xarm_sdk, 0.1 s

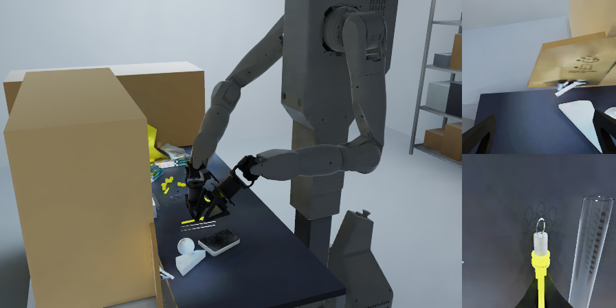R 522 -51 24, 0 0 -100, 5 100 0, 5. L 603 279 225, 80 5 -59, -4 -99 -14, 89. Base. Camera 985 1445 869, -36 -87 -34, -92 38 0
right.set_servo_cartesian([521.6, -51.2, 23.8, 179.9, 0.2, 176.9])
right.set_gripper_position(49)
left.set_servo_cartesian([602.8, 278.7, 224.5, -167.0, -52.6, -12.4])
left.set_gripper_position(843)
base.move(0.0, 0.0, 0.0)

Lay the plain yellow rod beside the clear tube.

right.set_servo_cartesian([524.8, -56.1, 15.6, 180.4, 0.5, 176.6])
right.set_gripper_position(0)
left.set_servo_cartesian([602.8, 278.8, 224.7, -167.0, -52.6, -12.5])
base.move(0.0, -0.2, 0.0)
